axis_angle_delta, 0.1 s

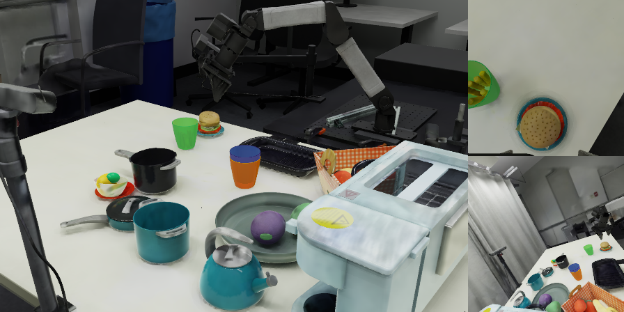R 326 -420 126, 35 -44 -83, -79 -62 0, 73. Camera 1520 576 614, -72 -56 -41, -62 79 0

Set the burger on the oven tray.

position: 1.4 -0.6 -1.3; rotation: -0.73 -0.57 0.37 2.4; gripper: 7.4
